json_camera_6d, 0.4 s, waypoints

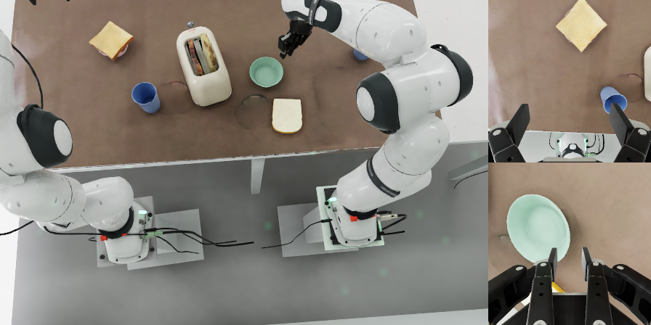R 147 -378 1202, -27 47 84, 76 -43 48, 32. L -516 -435 932, 1 25 97, 99 -12 2, 88. Camera 1145, -1 -27 -96
{"right": {"position": [0.147, -0.378, 1.202], "rotation": [-0.590, -0.771, 0.241, 0.761, -0.431, 0.485], "gripper": 0.032}, "left": {"position": [-0.516, -0.435, 0.932], "rotation": [-0.119, -0.960, 0.252, 0.993, -0.118, 0.020], "gripper": 0.088}}

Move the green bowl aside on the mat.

{"right": {"position": [0.135, -0.375, 1.218], "rotation": [-0.616, -0.757, 0.218, 0.730, -0.444, 0.520], "gripper": 0.032}, "left": {"position": [-0.516, -0.435, 0.932], "rotation": [-0.119, -0.960, 0.252, 0.993, -0.118, 0.020], "gripper": 0.088}}
